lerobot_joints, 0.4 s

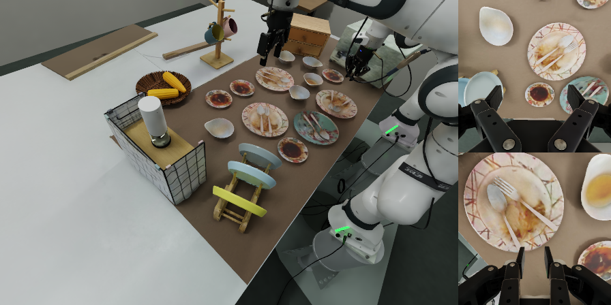R joints 15 -21 10 -142 4 118 -37, 365 -198 149, -3 -3 -100, 87 -50 -1, 30. L joints -3 8 -4 -80 1 83 -6, 574 353 340, -8 2 -100, 1 -100 -2, 88. Camera 263 988 723, 31 -50 -81, -74 -66 11
{"right_j1.pos": 14.8, "right_j2.pos": -20.6, "right_j3.pos": 10.0, "right_j4.pos": -141.7, "right_j5.pos": 4.2, "right_j6.pos": 118.0, "right_j7.pos": -37.0, "right_grip.pos": 34, "left_j1.pos": -3.2, "left_j2.pos": 8.3, "left_j3.pos": -3.8, "left_j4.pos": -79.8, "left_j5.pos": 1.5, "left_j6.pos": 83.1, "left_j7.pos": -5.7, "left_grip.pos": 100}

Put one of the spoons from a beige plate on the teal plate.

{"right_j1.pos": 22.8, "right_j2.pos": -19.0, "right_j3.pos": 12.9, "right_j4.pos": -154.1, "right_j5.pos": 7.0, "right_j6.pos": 134.3, "right_j7.pos": -49.6, "right_grip.pos": 34, "left_j1.pos": -3.2, "left_j2.pos": 8.3, "left_j3.pos": -3.8, "left_j4.pos": -79.8, "left_j5.pos": 1.5, "left_j6.pos": 83.1, "left_j7.pos": -5.7, "left_grip.pos": 100}
